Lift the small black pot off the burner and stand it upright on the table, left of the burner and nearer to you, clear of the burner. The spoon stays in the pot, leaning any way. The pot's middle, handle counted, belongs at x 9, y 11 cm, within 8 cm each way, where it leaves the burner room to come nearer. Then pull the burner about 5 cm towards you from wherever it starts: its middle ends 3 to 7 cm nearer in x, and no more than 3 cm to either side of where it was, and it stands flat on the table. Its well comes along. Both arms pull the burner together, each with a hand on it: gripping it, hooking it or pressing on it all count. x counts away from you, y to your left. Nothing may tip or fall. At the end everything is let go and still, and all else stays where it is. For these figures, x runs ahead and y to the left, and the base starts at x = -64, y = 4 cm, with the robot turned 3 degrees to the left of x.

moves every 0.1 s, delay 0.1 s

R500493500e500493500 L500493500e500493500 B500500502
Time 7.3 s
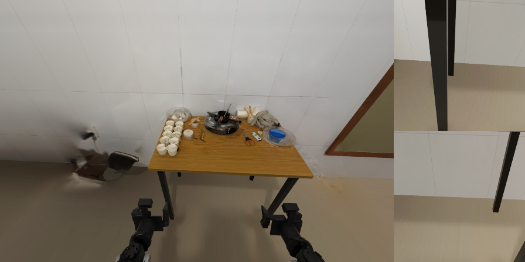C538 R584656327502536593600499498089e574643168 L461656330504537593600495498089e464644171 E500538

R501486501e500487501 L500485500e501486500
R501480502e500480501 L500479500e501480500
R501478501e500478501 L500477500e501477500
R501477501e500477501 L500476500e500477500
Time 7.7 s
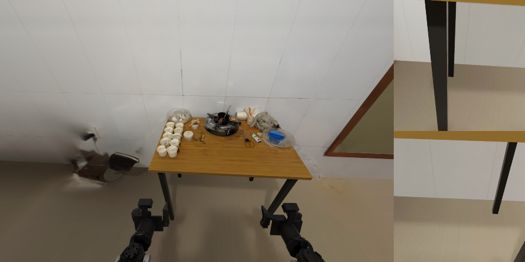C538 R582659326502536593600499498089e572646167 L459659329504538593600495498089e462647170 E500538

R501478501e500477501 L500476500e501477500
R501478501e500477501 L500476500e501477500
R501477501e500477501 L500476500e501477500
R501477500e500477501 L500477500e500477500
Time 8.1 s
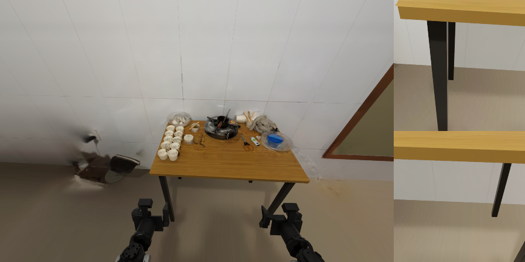C538 R582659324502536593600499498089e572646165 L459658327504538593600495498089e462647169 E500538

R501478501e500477501 L500477500e501477500
R501478501e500477501 L500476500e501477500
R501478501e500477501 L500476500e500477500
R501478501e500477501 L500477500e500477500
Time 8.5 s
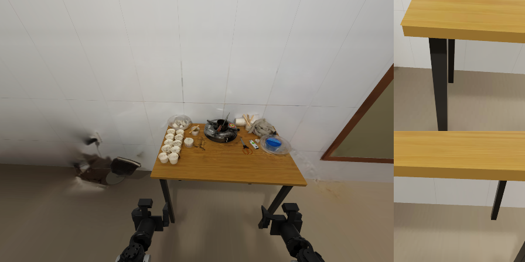C538 R580660324502536593600499498089e569647165 L457659328504538593600495498089e460648169 E500538

R501478501e500477501 L500477500e501477500
R501477500e500477500 L500476500e501477500
R501477500e500477500 L500476499e500477500
R500477500e500477500 L500476500e500477500
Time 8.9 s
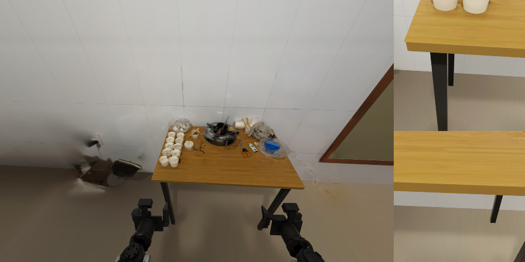C538 R579655328501536593600499499089e570642169 L456655330503538593600495499089e461643171 E500538

R500477500e500477500 L500477500e501477500
R501477500e500477500 L500476500e501477500
R500477500e500477500 L500477500e500477500
R500477500e500477500 L500477500e500477500
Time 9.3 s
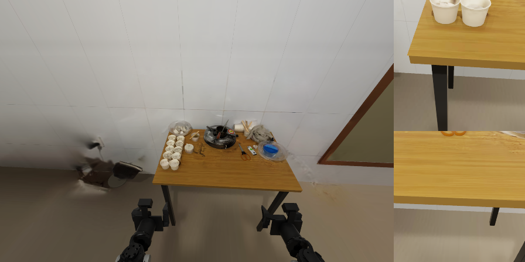C538 R580657325502536593600499498089e571644166 L457657327503538593600495498089e461645169 E500538

R501477500e500477500 L500476500e501477500
R501477500e500477500 L500476500e501476500
R500477500e500477500 L500476500e500476500
R500477500e500477500 L500477500e500477500
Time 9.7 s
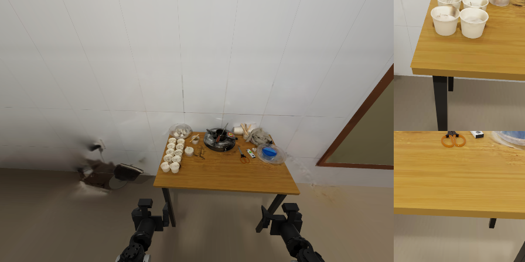C538 R580655325502536593600499498089e571642166 L457655328503538593600495498089e461643169 E500538

R501477500e500477500 L500477500e501477500
R501477500e500477500 L500476500e501477500
R500477500e500477500 L500476500e501477500
R500480500e500480500 L500479500e500480500
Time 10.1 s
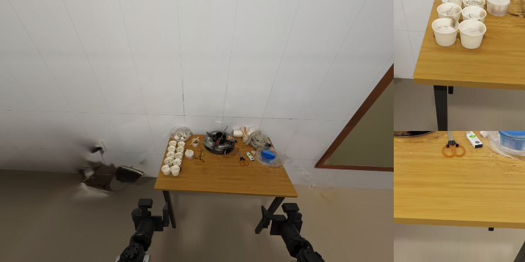C538 R579658323503536593600499497089e568646164 L456658327505538593600495497089e458647168 E500538

R501487500e500487500 L500487500e500486500
R501493500e500493500 L500493500e501493500
R500496501e500497501 L500496500e501496500
R500497500e500498500 L500497500e500497500
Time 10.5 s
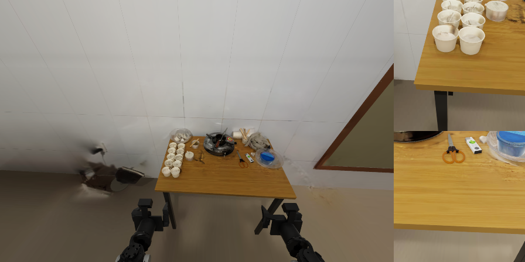C538 R580654323502536593600499498089e570642164 L457654326504538593600495498089e461643167 E500538

R500498500e500498500 L500497500e500497500
L500497500
R500498500 L500497500
R500497500 L500498500
R500497500 L500498499
R500498500 L500498500
L500498500
R500498500 L500497500
R500498500 L500498500
R500498500 L500498500
R500498500 L500498500
R500498500 L500498500
R500498500 L500497500
R500497500 L500498500
R500497500 L500498500
R500498500 L500498500
L500497500
R500498500 L500498500
R500498500 L500498500
R500498500 L500498500
R500497500 L500498500
R500497500 L500498500
R500498500 L500498500
L500497500
R500498500 L500497500
R500498500 L500498500
R500498500 L500498500 B504497500
R500498500 L500498500 B509495499
R500497500 L500498500 B513493500
R500497500 L500498500 B516491500
R500498500 L500498500 B517490500
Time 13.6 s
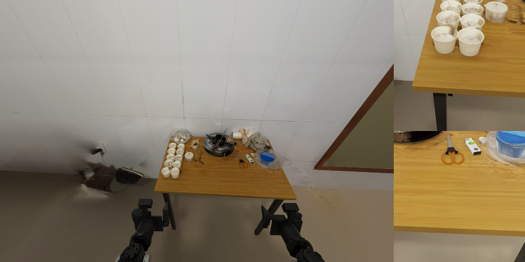C539 R580660327503536593600499497089e569648168 L457660331504538593600495497089e459649172 E500538

L500497500 B517490500
R500498500 L500498500 B517490500
R500498500 L500498500 B517490500
R500498500 L500498500 B517490500
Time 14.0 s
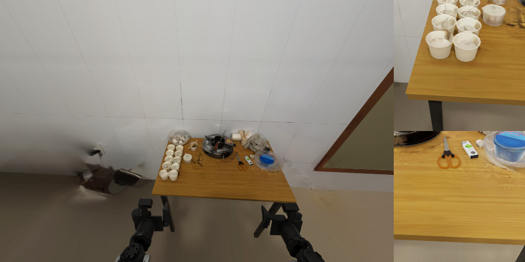C539 R582659324502536593600499498089e572647165 L459659326504538593600495498089e462648168 E500538

R500498500 L500498500 B517490500
R500498500 L500498500 B517489500
R500497500 L500497500 B516489500
R500497500 L500497500 B516489500
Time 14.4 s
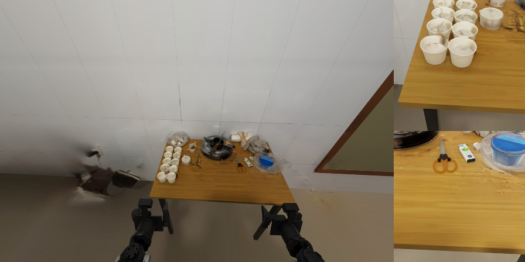C538 R580658327502536593600499498089e570645168 L457657330504538593600495498089e461646171 E500538

R500498500 B516490500
L500498500 B517490500
R500498500 L500498500 B517490500
R500498500 L500498500 B517490500
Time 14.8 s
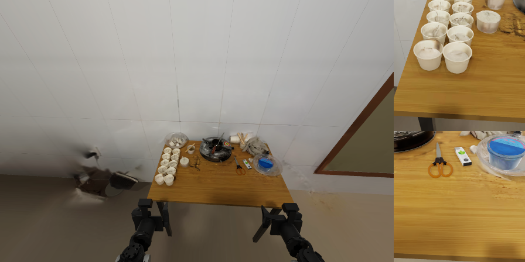C538 R581658329502536593600499499089e571646170 L458658332503538593600495498089e462646173 E500538

R500498500 L500497500 B517490500
R500497500 L500498500 B517490500
R500498500 L500498500 B517490500
R500498500 L500498500 B517490500
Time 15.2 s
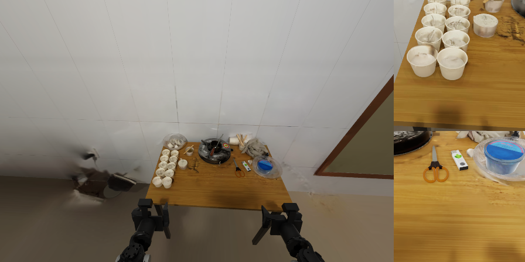C538 R578659322503536593600499497089e567647164 L456659326505538593600495497089e457648168 E500538

R500498500 L500498500 B517490500
R500497500 L500498500 B517490500
R500498500 L500498500 B517490500
R500498500 L500498500 B516489500
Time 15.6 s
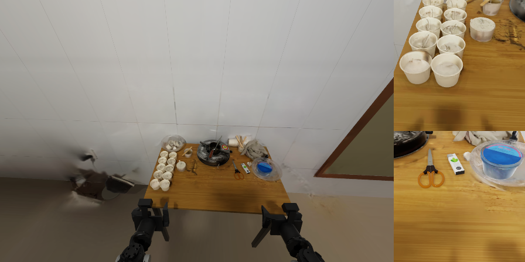C538 R582658326502536593600499498089e572645167 L459658329504538593600495498089e463646170 E500538

R500498500 L500498500 B516489500
R500498500 L500497500 B516489500
R500497500 L500498500 B517490500
R500498500 L500498500 B517490500
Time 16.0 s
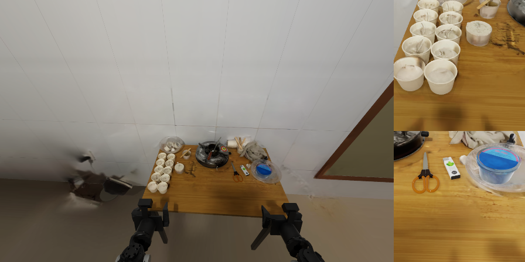C538 R581657327502536593600499498089e571644168 L458657330504538593600495498089e461645171 E500538

R500498500 L500498500 B517490500
R500498500 L500497500 B517490500
R500498500 L500498500 B517490500
R500498500 L500498500 B517490500
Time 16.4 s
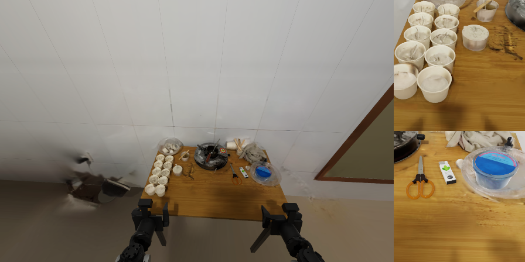C538 R579658320502536593600499498089e569645161 L456657323504538593600495498089e460646164 E500538

R500497500 L500498500 B517490500
R500497500 L500497500 B517490500
R500498500 L500498500 B517490500
L500498500 B517490500
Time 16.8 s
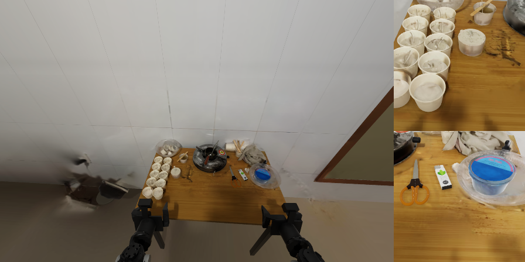C539 R582660325503536593600499498089e571647166 L459660328504538593600495497089e461648170 E500538

R500498500 L500498500 B516490500
R500498500 L500498500 B516489500
R500498500 L500497500 B516489500
R500498500 L500498500 B517489500
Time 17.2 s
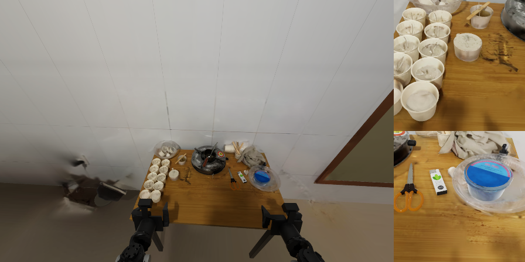C538 R584660331501536593600499499089e575648172 L461660333503538593600495499089e466649174 E500538

R500498500 L500498500 B517490500
R500497500 L500498500 B513492500
R500498500 L500498500 B508495500
R500498500 L500497500 B504497500
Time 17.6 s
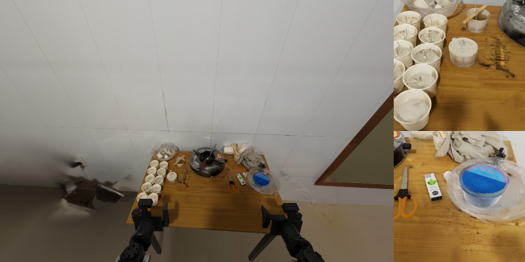C539 R580660324502536593600499498089e569648164 L457660327504538593600495498089e460649168 E500538

R500498500 L500498500
R500497500 L500498500
R500498500 L500498500
R500498500 L508497508498501501460
R500498500 L516496516495503501460
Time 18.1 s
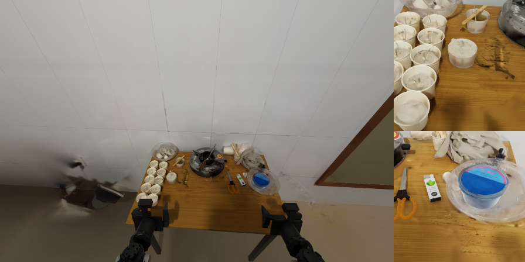C538 R576659323503536593600499497089e564647164 L453660328505539592600496497075e454648171 E500538

R500498500 L524490526495504501465
R500497500 L523488531495504502485
R500498500 L524489531494504503500e491511542
R500498500 L514492520497503502500e489506527
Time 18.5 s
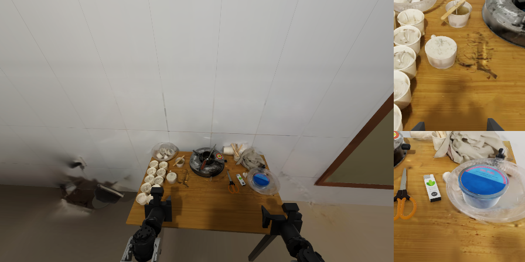C538 R576659323503536593600499497089e564647164 L464659337509549587600497492039e454652182 E500538

R500498500 L513491520497503501500
R500498500 L516495522494503502500
R500498500 L526494528494505502500
R500498500 L516488522498503501500
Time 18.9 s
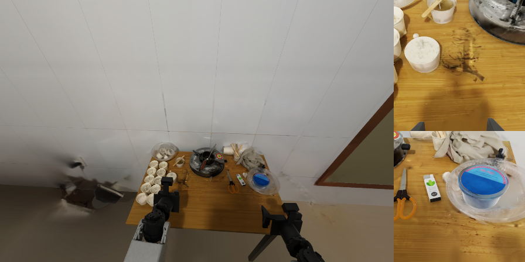C538 R576659323503536593600499497089e564647164 L473657346513555582599499485039e453655196 E500538

R500497500 L513490521497502501500
R500497500 L519495522494503502500e479501539
R500498500 L527493528493504502500e415492565
L517490522496505502500e416490555
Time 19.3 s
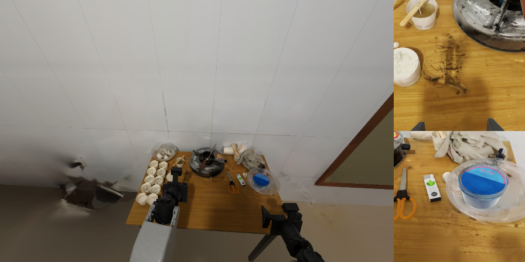C538 R576659323503536593600499497089e564647164 L482656351517559579598496482039e448656208 E500538

R500498500 L509493526494503506500e418483566
R500498500 L517496531491505506500e425477578
R500498500 L526494536490507505500e436471588
R500498500 L515492531493504505500e449473573
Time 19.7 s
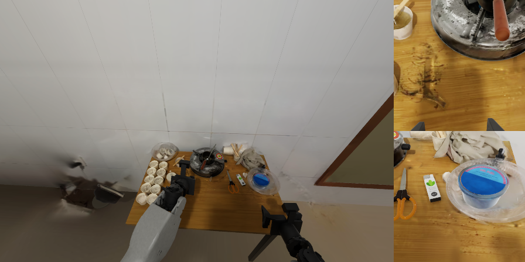C538 R576659323503536593600499497089e564647164 L488655358518565574597498478039e429652227 E500538

R500497500 L516491534492504505500e458469577
R500497500 L520491537492505505500e467465580
R500498500 L522490539492505505500e475462580
L518489534493504504500e480465568
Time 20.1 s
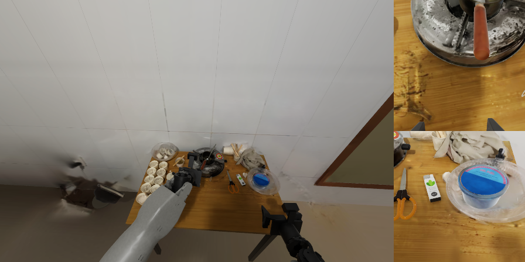C538 R576659323503536593600499497089e564647164 L495655366519572567596499473039e421646246 E500538

R500498500 L516489533494503504500e487467562
R500498500 L513488531495503503500e492469554
R500498500 L511488527496502503500e495473545
R500498500 L508488522497501502500e497477535
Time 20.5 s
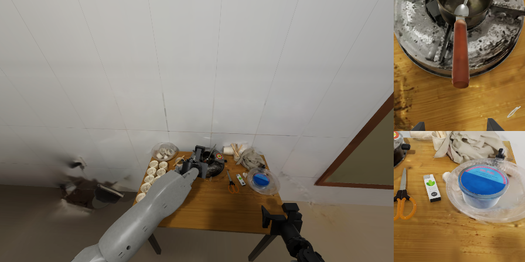C538 R576659323503536593600499497089e564647164 L502654373520577561595500469039e419638261 E500538

R500498500 L505489517
R500498500 L502492512500500501500
R500498500 L504498506498501501500e491483517
R500498500 L507498505e488479520
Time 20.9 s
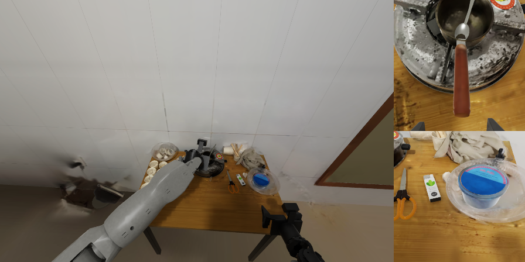C538 R576659323503536593600499497089e564647164 L505655376520579558595500467039e419633270 E500538

R500498500 L503492509
R500497500 L495487516501499501500
R500498500 L498494508e490481515
R500498500 L501498502e489483511
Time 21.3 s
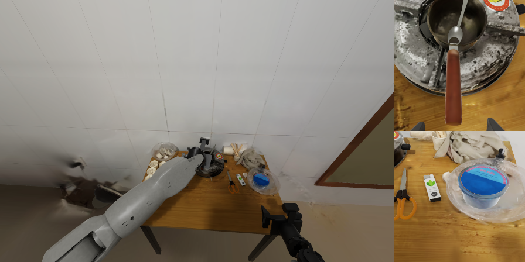C538 R576659323503536593600499497089e564647164 L505653379519580557595500468039e417629274 E500538

R500498500 L497495502
R500497500 L493491506
R500498500 L497496502
R500498500 L499497501
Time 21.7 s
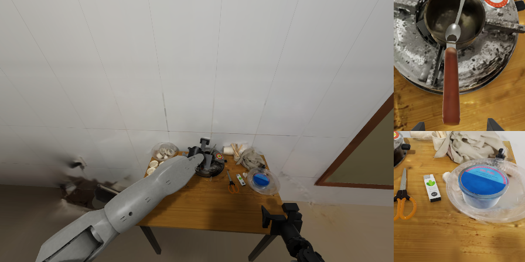C538 R576659323503536593600499497089e564647164 L505653379520580557595500467039e415626276 E500538

R500498500 L500497500
R500498500 L499497501
R500498500 L499497501
R500498500 L499497500
R500497500 L500498500
R500498500 L500498500
R500498500 L500498500
R500498500
R500498500 L500498500
R500498500
R500498500 L500498500
R500497500
R500498500
R500498500 L500498500
R500498500 L500498500
R500498500 L500498500
R500498500 L500498500
R500497500 L500498500
R500498500 L500498500
R500498500 L500498500
R500498500 L501505504
R500497500 L501513508
R500498500 L503522514e499487512
L505525517e501484516
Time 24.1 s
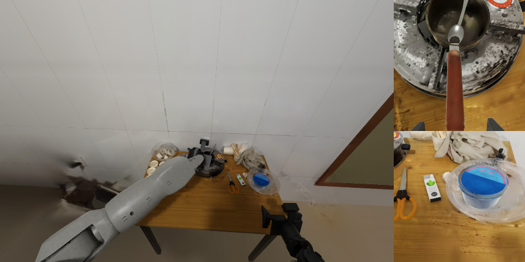C538 R576659323503536593600499497089e564647164 L505659382519579558595501468039e415625277 E500538

R500498500 L503514518
R500497500 L500507519
R500497500 L504508515
R500498500 L509510509e505489512
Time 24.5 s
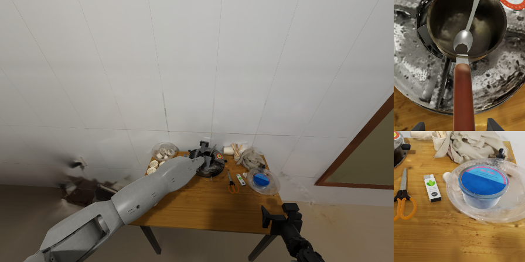C538 R576659323503536593600499497089e564647164 L505666388519579558595501468039e416622282 E500538

L508509507e502488512
R500498500 L503502509
R500498500 L500495511
R500498500 L502498506
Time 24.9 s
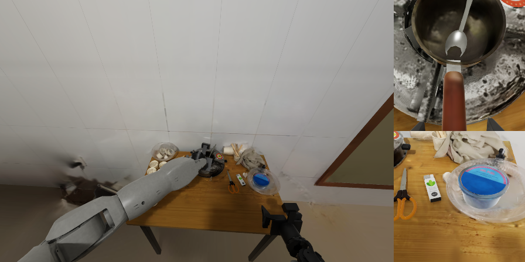C538 R576659323503536593600499497089e564647164 L506670391519579558595501468039e418620285 E500538

R500498500 L506502503e501491507
R500498500 L506504504e501490508
R500498500 L504501506
R500498500 L501497508
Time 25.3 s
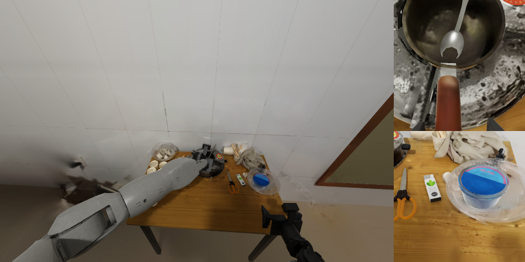C538 R576659323503536593600499497089e564647164 L507672392519580557595501467039e418618286 E500538

R500498500 L503497503501500500460
R500498500 L504497500501500500460
R500497500 L504497500500500500476
R500497500 L503498500500500500484
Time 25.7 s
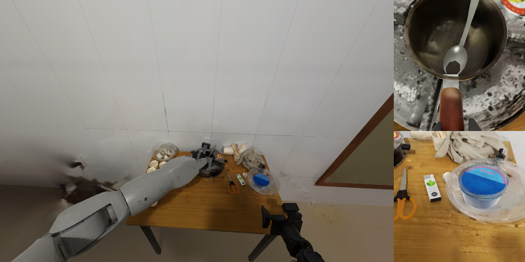C538 R576659323503536593600499497089e564647164 L507672393518579558595501468016e419618287 E500538

R500498500 L503498499500500499484
L502498499500500499484
R500498500 L502498500
R500498500 L501498500
R500498500 L501497500
R500498500 L501498500
R500498500 L500497501
R500498500 L500497500
R500498500 L500497500
R500498500 L499498500
R500498500 L500497501
R500497500 L500498500
R500497500 L500498500
R500498500 L500498500
L500497501
R500498500 L500497500
R500498500 L500498500
R500497500
R500498500 L500498500
R500498500 L500497500
R500498500 L500498500
R500498500 L500498500
R500498500 L500498500
R500498500 L500498500
R500498500 L500498500
R500498500 L500498500
R500497500 L500498500
R500497500 L500490500
R500498500 L500481500
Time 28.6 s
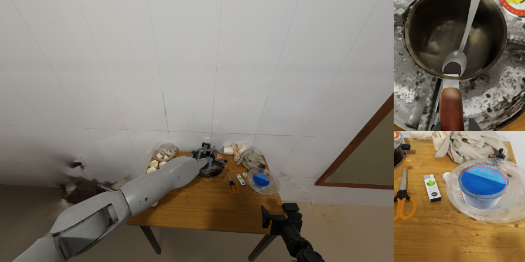C538 R576659323503536593600499497089e564647164 L508672393519579558595501468016e418618287 E500538

L495473492
R500498500 L490466486501499500490
R500498500 L479478478501498501490
R500498500 L474496472500497501490e468493484
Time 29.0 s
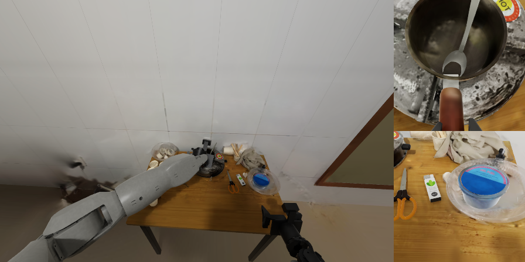C538 R576659323503536593600499497089e564647164 L505660387518578560595500470016e412617284 E500538

R500498500 L475508468499497501490e469494483
R500498500 L475508468
R500498500 L475500471500497501490
R500498500 L477499473500497500490
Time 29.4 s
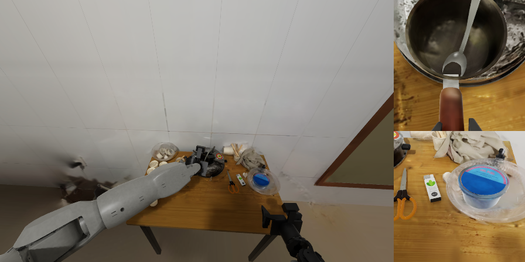C538 R576659323503536593600499497089e564647164 L497663374516579559596501473016e402617277 E500538

R500498500 L478501472500497500490
R500498500 L476502469500497501490
R500498500 L477502470
R500497500 L477504470500497501490
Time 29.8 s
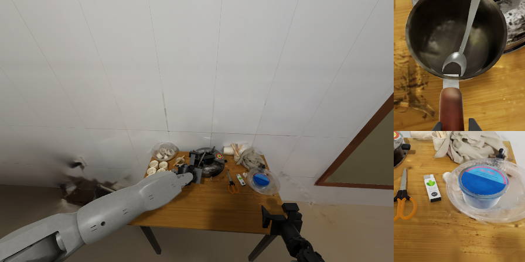C538 R576659323503536593600499497089e564647164 L489664363514579560597501477016e393616269 E500538

R500497500 L475504470500496501490
R500498500 L478503471
L478507471500498500490
R500498500 L477510471500497501490
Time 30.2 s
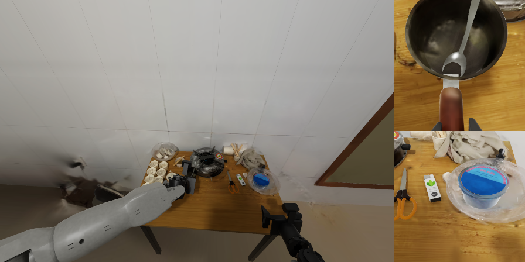C538 R576659323503536593600499497089e564647164 L482666354512579561598500480016e385615262 E500538

R500498500 L479511473
R500498500 L481516474
R500498500 L481519476
R500498500 L483516480
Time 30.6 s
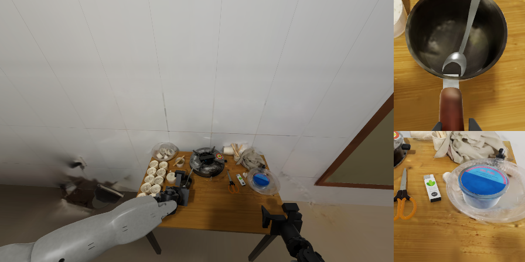C538 R576659323503536593600499497089e564647164 L474673343510579561598501482017e379614253 E500538

R500498500 L485517482e492499480
R500497500 L489517485e495501481
R500498500 L490516486
R500498500 L491515486
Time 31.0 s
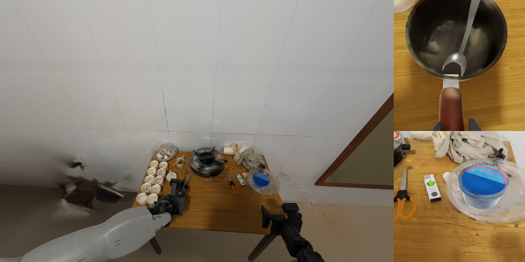C538 R576659323503536593600499497089e564647164 L471679338511579561598501482017e377614248 E500538

R500498500 L491511491
R500498500 L492509495
R500498500 L493506497
R500498500 L494506496
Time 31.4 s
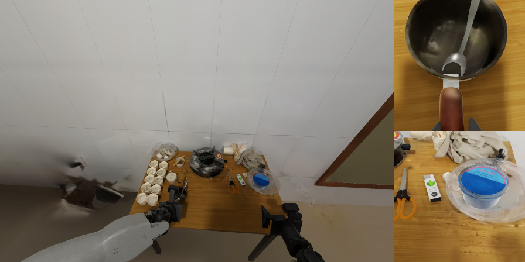C538 R576659323503536593600499497089e564647164 L469684336510579561598501482017e375614245 E500538

R500497500 L496503497
R500498500 L497504498e501502493
R500498500 L497505499e502503493
R500498500 L498507498
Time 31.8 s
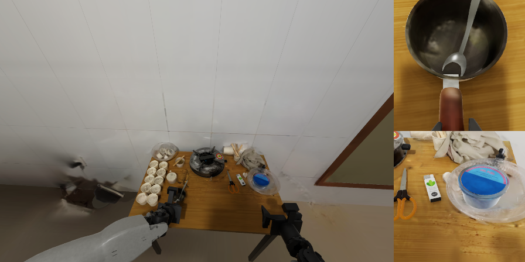C538 R576659323503536593600499497089e564647164 L467685336510579561598502482017e376615244 E500538

R500497500 L501506496
R500498500 L501502498500500500540
R500498500 L501499499500500500540
R500498500 L500499499500500500535
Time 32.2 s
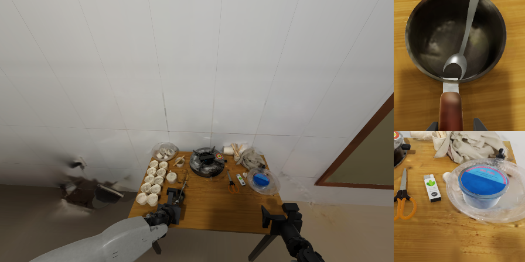C538 R576659323503536593600499497089e564647164 L468687335510579561598501483049e376616243 E500538

R500498500 L500499498500500500515
R500498500 L500500498
R500498500 L500500498
R500497500
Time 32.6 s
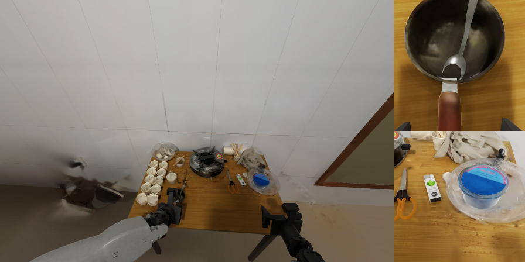C538 R576659323503536593600499497089e564647165 L468687335510579561598501483057e376616243 E500538

R500498500
hold
R500498500
R500498500 L500498500
R500498500 L500498500
R500498500 L500498500
R500497500 L500498500
R500498500 L500498500
R500498500 L500498500
R500498500 L500498500
R500497500 L500498500
R500498500 L500498500
R500498500 L500498499
L500498500
R500498500
R500498500 L500498500
R500498500 L500497500
R500498500 L500497500
R500498500 L500498500
R500498500 L500498500
R500497501 L500498500
R500498500 L500498500
R500498500 L500498500
R500498500 L500498500
R500498500 L500498500
R500498500 L500498500
R496499509498497499460 L500490500
R492500517497493499460 L500483500
R488499529497489498467 L500473501
R488499534496488496487 L497469501
